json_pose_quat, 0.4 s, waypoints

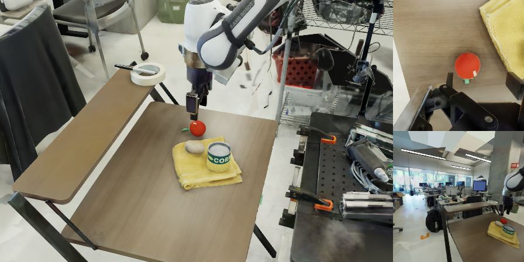R 665 -112 96, 2 -2 -100, 2 100 -2, 77. Camera 326 907 812, 26 -76 -59, -95 -32 0
{"arm": {"position": [0.665, -0.112, 0.096], "rotation": [0.010, 0.012, 1.000, -0.010], "gripper": 0.077}}

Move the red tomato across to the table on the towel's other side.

{"arm": {"position": [0.676, -0.126, 0.050], "rotation": [0.000, 0.001, 1.000, 0.002]}}
